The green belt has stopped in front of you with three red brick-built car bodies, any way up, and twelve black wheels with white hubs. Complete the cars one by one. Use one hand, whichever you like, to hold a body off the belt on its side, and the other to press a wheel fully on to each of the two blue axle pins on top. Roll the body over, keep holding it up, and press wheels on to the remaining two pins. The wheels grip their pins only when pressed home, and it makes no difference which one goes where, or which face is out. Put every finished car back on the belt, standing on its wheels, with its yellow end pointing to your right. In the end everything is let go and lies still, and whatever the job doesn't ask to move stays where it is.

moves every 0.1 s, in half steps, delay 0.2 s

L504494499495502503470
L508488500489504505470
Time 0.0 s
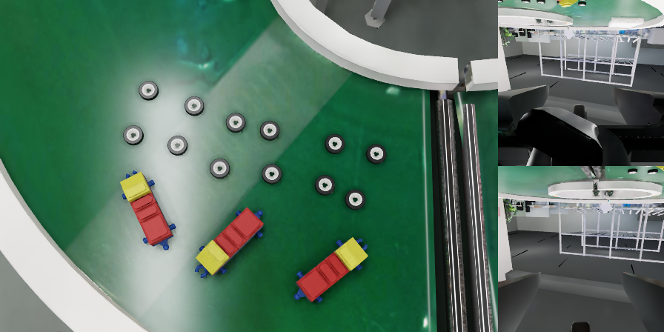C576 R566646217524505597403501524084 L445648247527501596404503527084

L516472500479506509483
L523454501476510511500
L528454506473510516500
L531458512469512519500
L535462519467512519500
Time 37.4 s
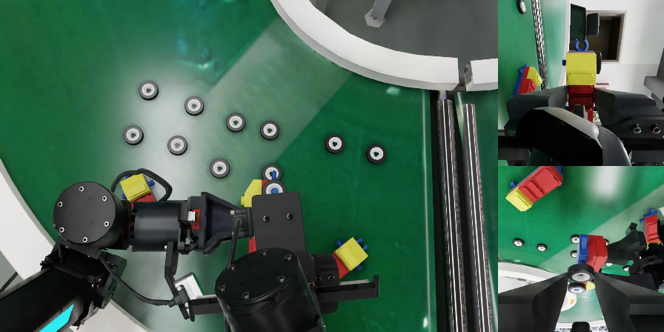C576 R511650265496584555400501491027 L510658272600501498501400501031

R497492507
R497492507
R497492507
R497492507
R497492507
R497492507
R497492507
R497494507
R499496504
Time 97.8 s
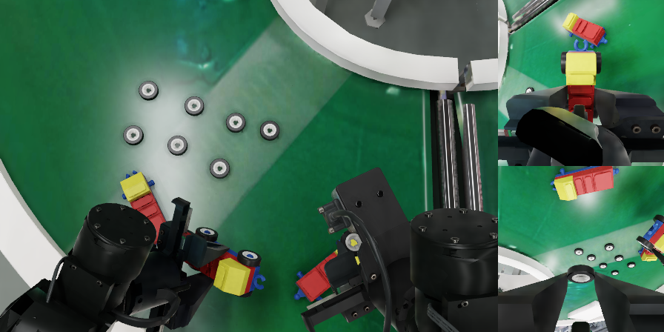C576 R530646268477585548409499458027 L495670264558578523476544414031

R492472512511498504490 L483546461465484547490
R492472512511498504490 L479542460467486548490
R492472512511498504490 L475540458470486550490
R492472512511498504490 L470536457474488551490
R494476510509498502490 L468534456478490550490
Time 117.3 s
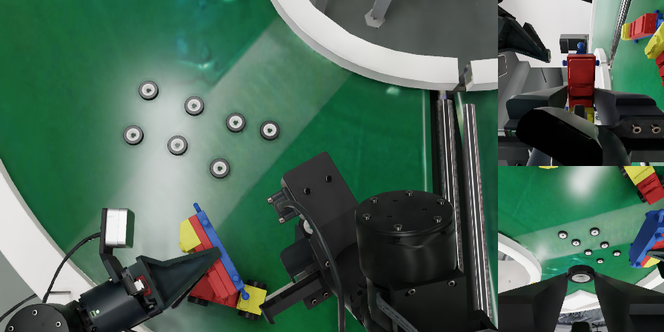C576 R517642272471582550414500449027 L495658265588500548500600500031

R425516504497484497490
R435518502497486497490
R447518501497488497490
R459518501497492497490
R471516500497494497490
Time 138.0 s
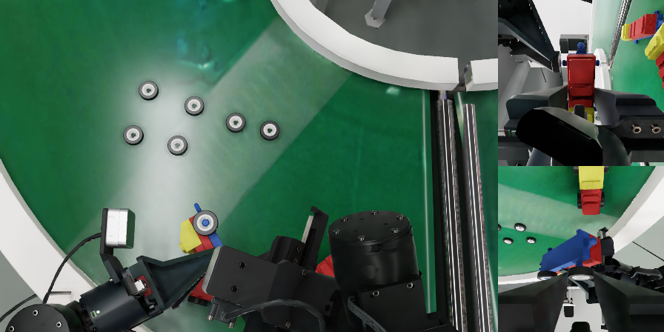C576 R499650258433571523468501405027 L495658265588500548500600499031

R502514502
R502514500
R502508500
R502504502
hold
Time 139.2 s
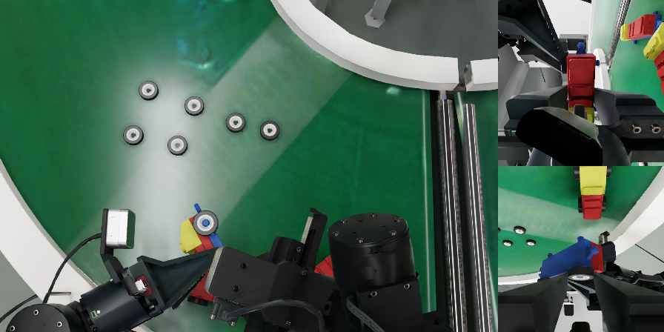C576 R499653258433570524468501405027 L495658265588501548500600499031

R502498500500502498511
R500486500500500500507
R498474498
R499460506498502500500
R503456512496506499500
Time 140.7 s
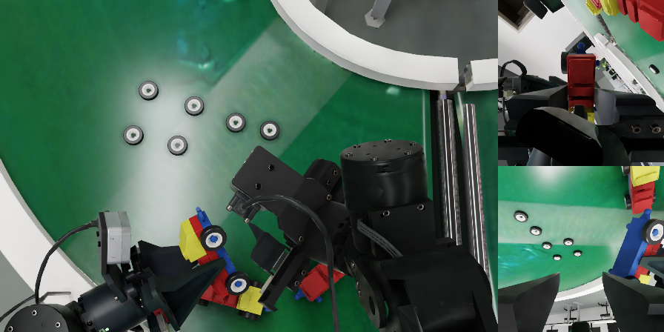C576 R508651278449578535441497419044 L495658265588501548465569563031

R513530559497530497500 L502502500584498545490
R510528553497528497500 L502502500574498541490
R505534552497530497500 L500500498577500543490
R501536559498532498500 L498502500584498547490
R497532550498528498500 L500504500573498542490
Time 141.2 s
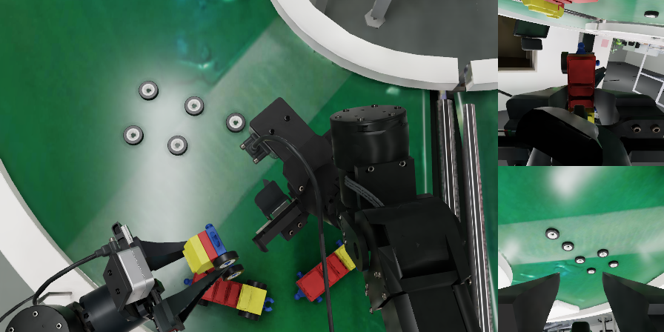C576 R513660291461582541425497434044 L495657265588500548453508588031

R494536548500530498500 L500506498575498543490
R491538553502532500500 L500506498584498547490
R492536547502528500500 L500506498570498540490
R492536539500526500500 L500506500570498538490
R494530536502526502500 L500506500568498538490
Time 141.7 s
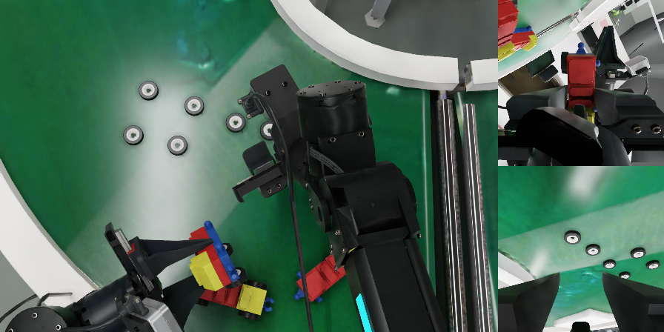C576 R513670303474584548412499453044 L495657265588500548461442571031

R491532533502524502500 L500506500563498537490
R493520522502514502500 L500504498540500524490
R494514518504512501500 L500506498535500521490
R494512518504512501500 L500506498535500521490
R493514516504512501500 L500506500535498521490
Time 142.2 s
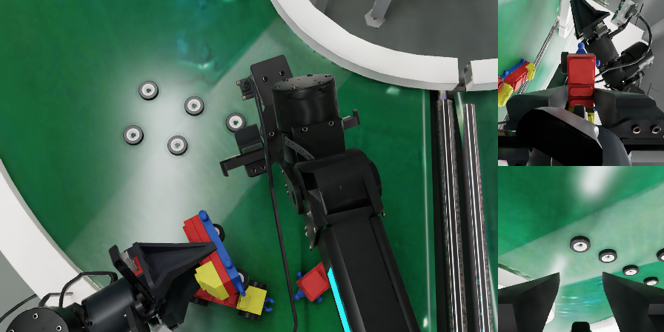C576 R512677309481584551406499467044 L495657266588500548480409536031

R492516512502510500500 L500506500531498520490
R495510513502508500500 L500506498526500517490
R494512510502506502500 L500508498524500515490
R495514505 L500508498521500514490
R495514505502504502500 L500506498521498514490
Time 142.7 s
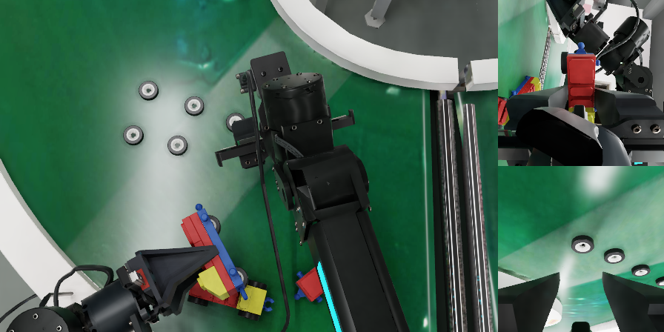C576 R511681312485583553404500473044 L495657266588500548493401511031

R493504508 L500506498512500510490
R495502505 L500506498
R495498505 L500506500
R495498503 L500506500
R495498503 L500506500
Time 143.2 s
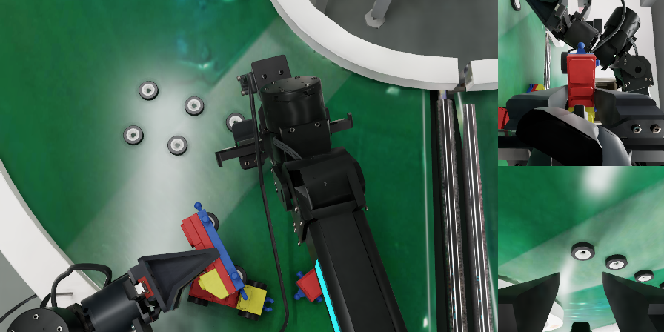C576 R511683312486583553403499475044 L495657266588500548500400499031

R495498503 L500504500
R495498503 L500506498
R495498503 L500504498
R495498503
R497498503
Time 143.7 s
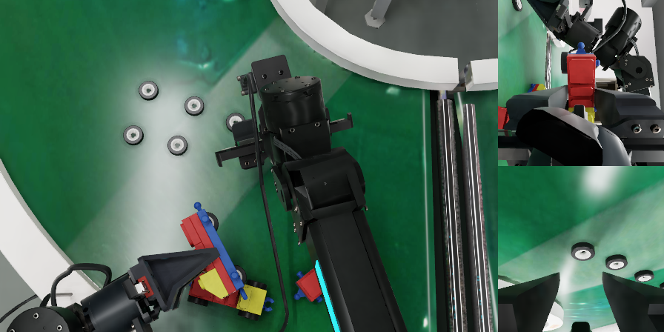C576 R511683312486583553403499475044 L495657266588500548501400499031

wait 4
R498512500
R496522501
R498522500
R498516502
R498516502
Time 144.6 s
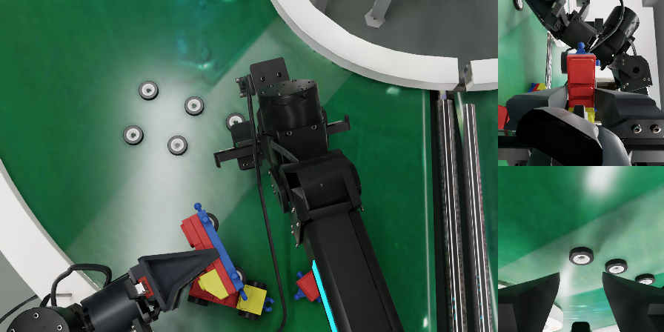C576 R511685312486583554403499475044 L495658265588501548501400500031

R500518502
R500516500
R500514500
R500514500
R500510500
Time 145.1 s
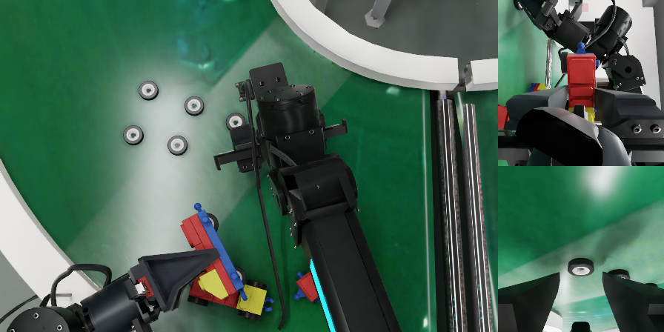C576 R511689312486583554403499475044 L495658265588501548501400500031

R500506500
hold
hold
R500502500500502498470
R500502500500502498470
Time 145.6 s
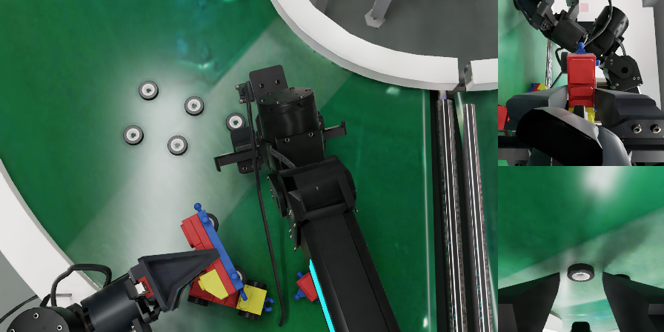C576 R511690312486583554403499475044 L495658265588501548501400500031

R500502500500500500481
R500500498498500500488
R500500498498500500488
R502500498498500500488
hold
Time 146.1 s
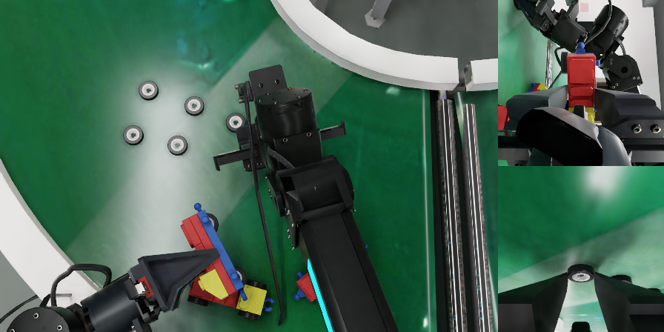C576 R511690313487583555403500476027 L495658265588501548501400500031

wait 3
R500482498
R498462498500498500490
R484430485500492500490
R473406471500484500490
R460384456502478502490
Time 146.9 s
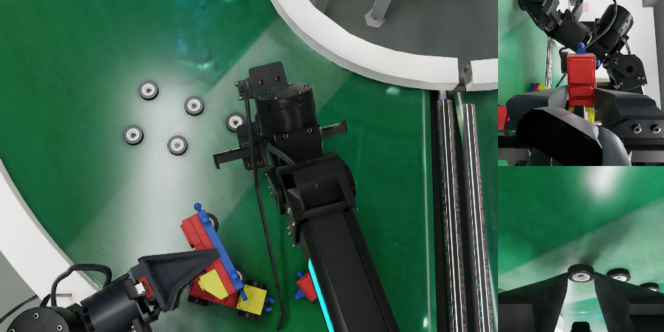C576 R511687312487584553403500476027 L495658265588501548501400500031

R454380447502474502490
R454390432500472502490
R457400423498470502490
R459412415498468502490
R457420407500466502490
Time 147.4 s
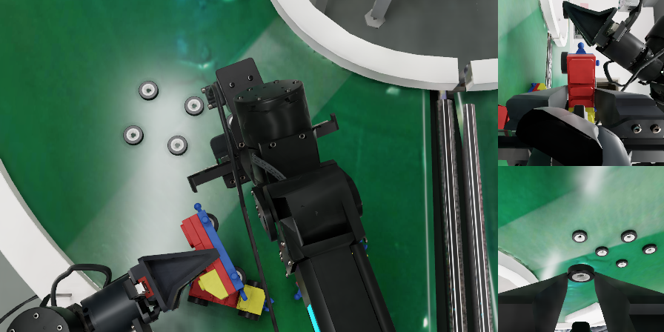C576 R502663301478583551408499460027 L495658265588501548501400500031

R465444415500470502490
R473462434502476502490
R482478453502484502490
R486482466502488502490
R486482474503488503490
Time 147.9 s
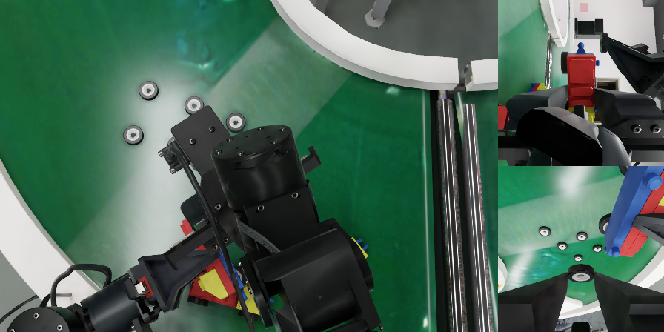C576 R495650282467584544418498443027 L495658265588501548501400500031

R487484476505488503490
R487486478505490503490
R486486483505492503490
R488486484503492503490
R487492488503492503490
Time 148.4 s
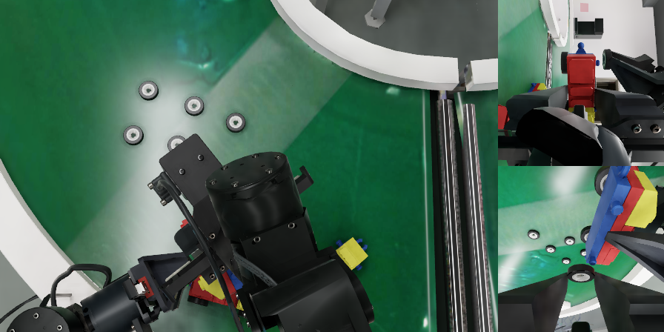C576 R494649276464584541422498438027 L495658265588501548501400500031

R488496492503494503490
R487498497505494503490
R489494498505496503490
R492488500
R494486499
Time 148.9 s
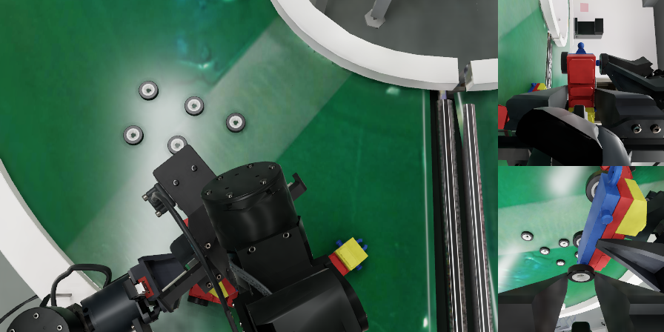C576 R492651275463584540424497435027 L495658265588501548501400500031

R495486497
R495486497
R496486499
R496486499
R496486499
R496488499
R496488499
R496490499
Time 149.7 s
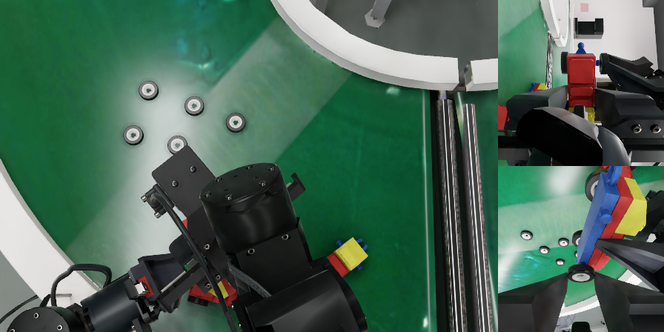C576 R492651275463583541424497435027 L495658265588501548501400500031

R496490499
R496490499
R496492499
R496492499
R496492499
R496492499
R496492499
R496492499
R496492499
R496492499
R498492498
R498492498
R498494498
R498496498
R498496498
R498494498
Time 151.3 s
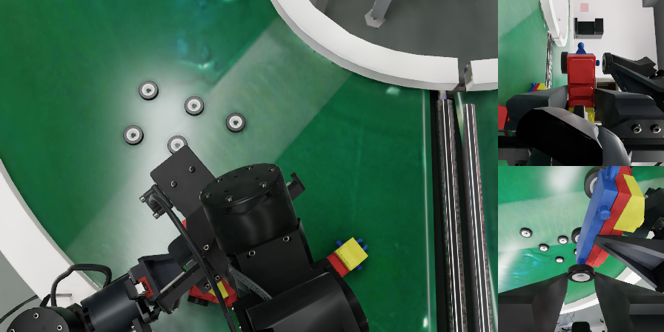C576 R492650275462583541424497435027 L495658265588501548501400500031

R498494498
R498494498
R498496498
R498494498
R498494498
R498496498
R496500499
R494504499
R496508499
R498510498
R498510500
R498510498
R500512498
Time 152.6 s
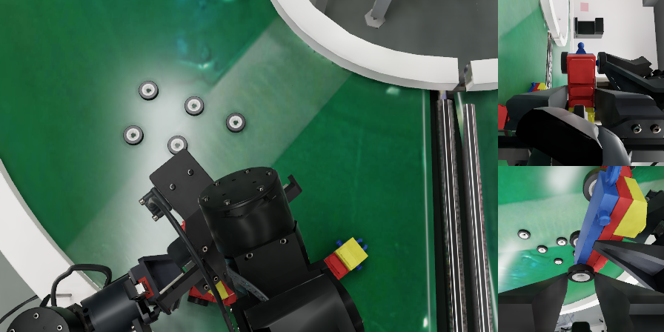C576 R491652275462583541424497435027 L495658265588501548501400500031

R500512498
R500506500
R500504498
hold
hold
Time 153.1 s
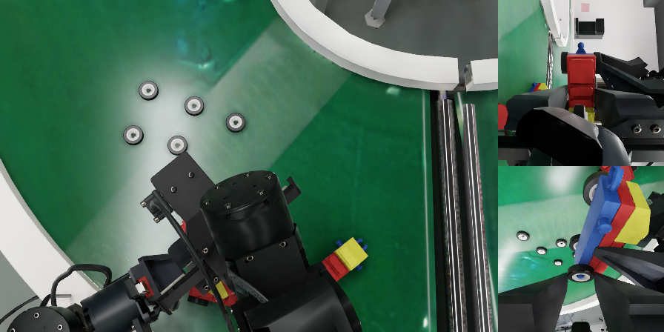C576 R491653275461582542424498435027 L495658265588501548501400501031

hold
hold
hold
hold
R500500498498500498514
R500498498498500498511
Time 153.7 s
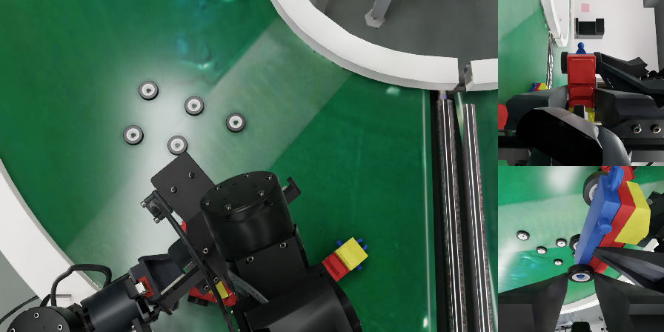C576 R491653275461582542424498435027 L495658265588501548501400501031

R500488500498500498507
R500478502 L502504502
R503464514502502500500 L502506502
R505458523502506500500 L500506500
R515480548502514500508 L500508500
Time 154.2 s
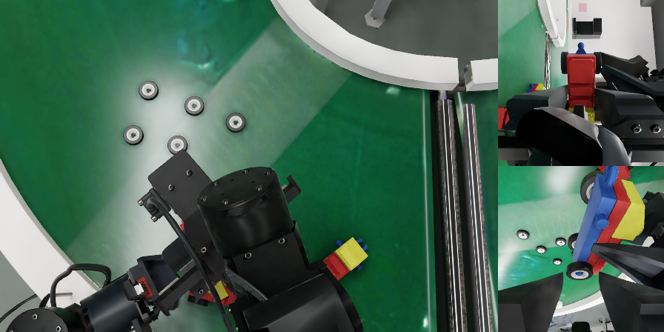C576 R491650275461583541425497434037 L495657265588500548500400499031

R523504567504520499508 L500508500
R525516568502522500505 L500508500
R524526564504520501500 L500508500
R522534563504520501500 L500508500
R523542569506522501500 L500508500
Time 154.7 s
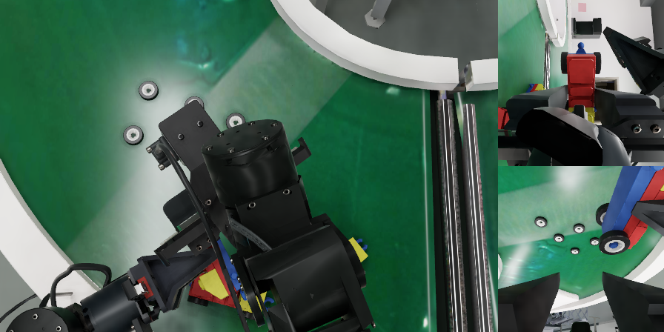C576 R493648286466582546419499442044 L495657265588499548500400499031

R518526547504516501500 L500508500
R520526545507514503500 L500506500
R521532551509516502500
R526550562509520502500
R522538542504516501500
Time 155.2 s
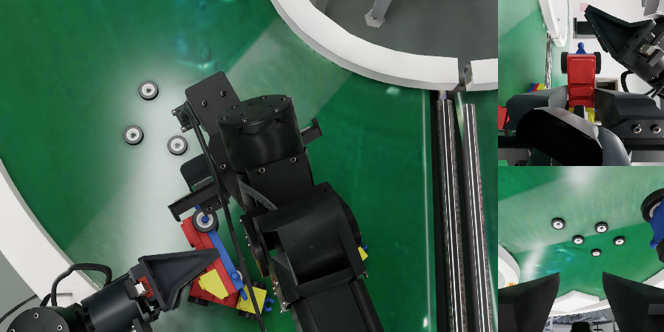C576 R497657297470580552413499451044 L495658265588500548501400500031

R521532540504514501500
R520530543507514503500
R522540542507516503500
R521532530504512501500
R516520527504510501500
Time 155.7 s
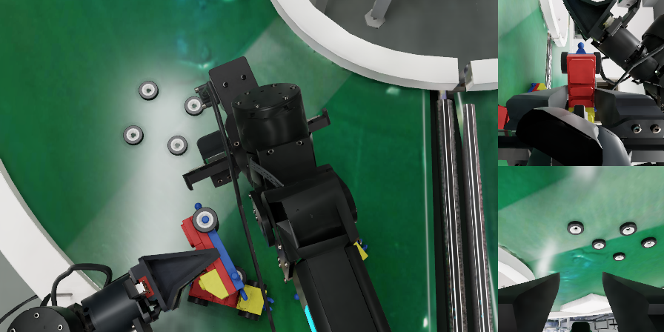C576 R501667306475579557408499461044 L495658265588501548501400500031

R514518526506510501500
R513520522504508501500
R514518519504508501500
R512516518504508501500
R510510516504506501500
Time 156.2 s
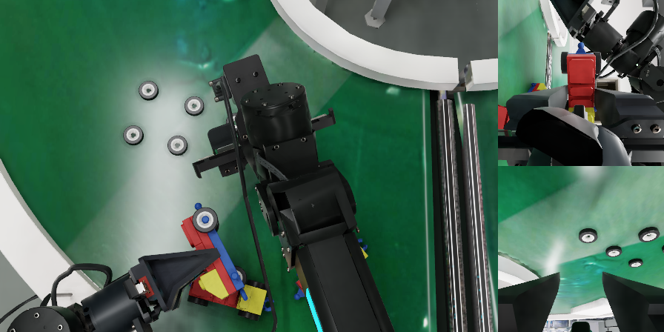C576 R504673310478578559406500466044 L495658265588501548501400500031

R509512512
R508514510
R508516510502506500500
R508512510
R506506509
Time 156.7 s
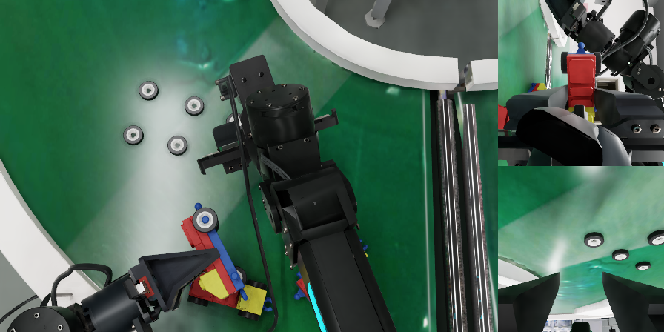C576 R505676311479577560405500467044 L495658265588501548501400500031

R506502507
R506500507
R506500507
R504498507
R506498507
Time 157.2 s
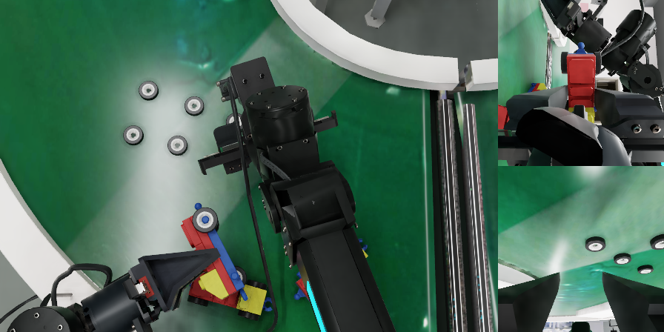C576 R505677311479577560405500468044 L495658265588501548501400500031

R504498507
R503500505
R503500505
R503502503
R503500505
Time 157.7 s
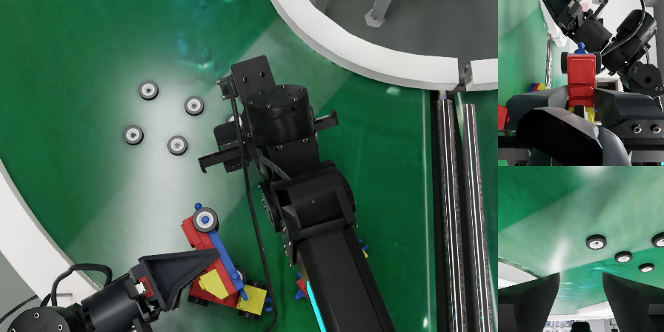C576 R505677312480577561405500469044 L495658265588501548501400500031

R505500503
R505502503
R505502503
R503498505
R503498505
R494512510
R485528514
R478540513
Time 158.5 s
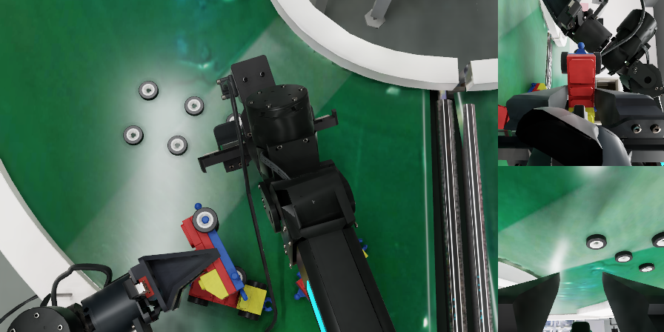C576 R505677312480577561405500469044 L495658265588501548501400500031

R476538511
R480528513
R486516513
R492514510
R493516508
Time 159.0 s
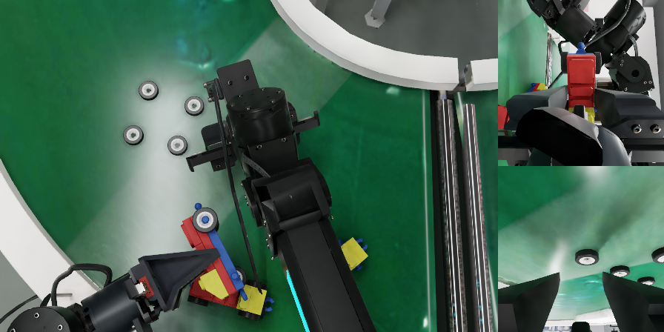C576 R501685314480577560405500469044 L495658265588501548501400500031

R495518505
R493516506
R495510505
R499512504
R501514504
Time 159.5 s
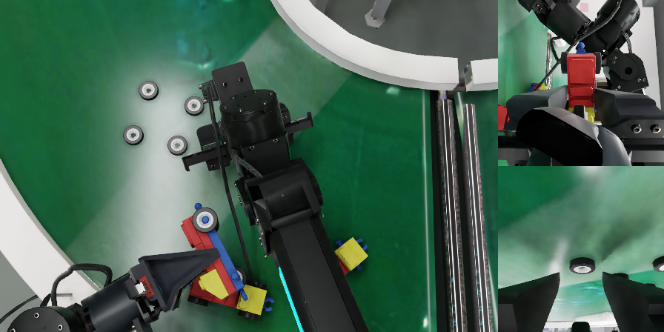C576 R499688315480577561405500469044 L495658265588501548501400500031

R501512504
R501508504
R501504504
R501502504
R501502504502502500470
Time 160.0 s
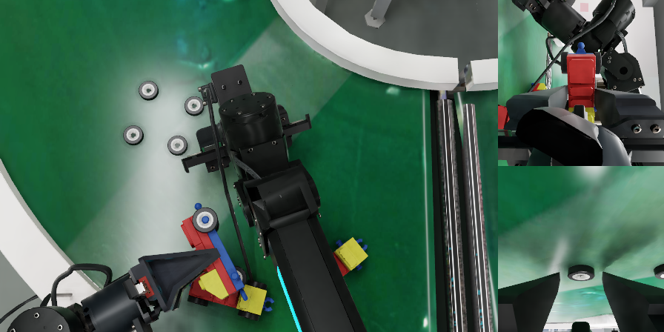C576 R499690315480577561405500469044 L495658265588501548501400500031

R501502504502502500470
R501502504500502500481
R501502504500500500488
R500504502500500500488
R502504500500500500488
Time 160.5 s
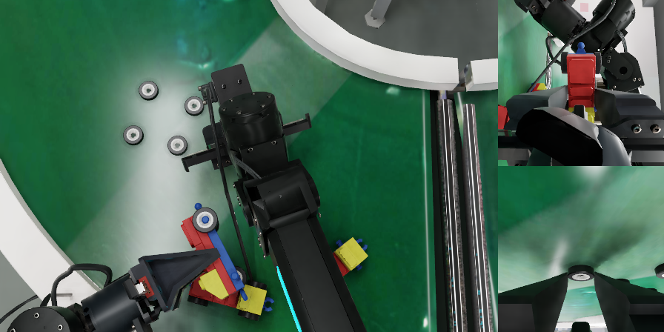C576 R499690315480577561405500469027 L495658265588501548501400500031

R502504502
R502502502
hold
hold
hold
